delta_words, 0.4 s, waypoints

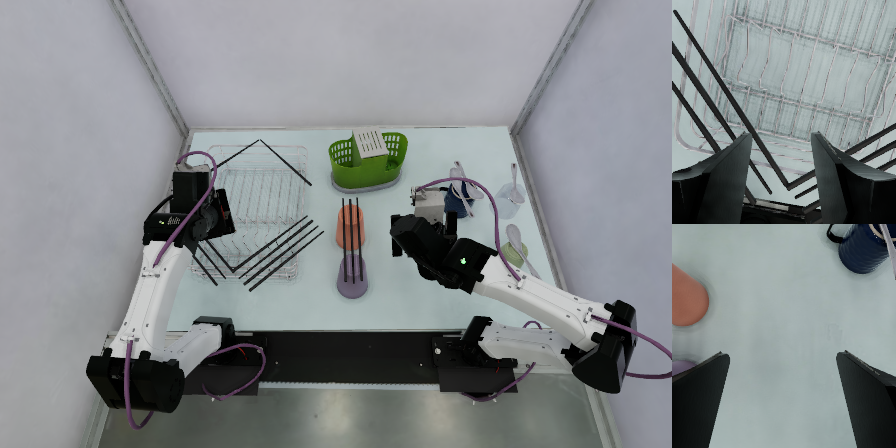R 179 769 416, 5 54 84, 99 -10 1, 86. L -300 755 440, -12 76 64, 97 -3 22, 48. Camera 960, -2 86 50, 100 2 0

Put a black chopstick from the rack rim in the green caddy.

L left 93 down 26 near 24 tipnear 6 ccw 27 tipright 6 close 32
